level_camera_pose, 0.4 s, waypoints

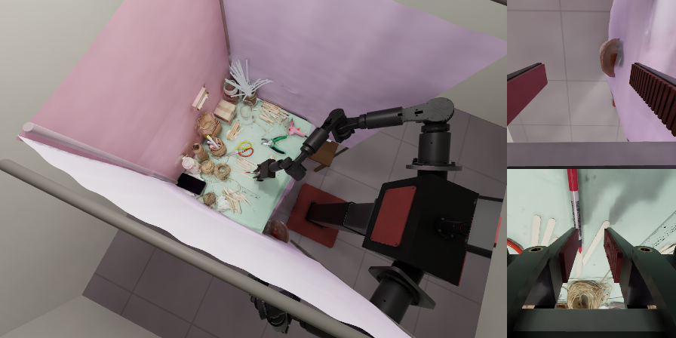R 23 1180 195, -35 94 1, -5 -1 -100, 29. L 34 1052 -315, 1 100 -2, 40 1 91, 86. Camera 1232, 1 98 19, 100 -1 0
R506795299465594501495499400029 L509763171501600498540501591086

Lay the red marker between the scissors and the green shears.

R507795304465594501496500400029 L508763172501600498541501591086
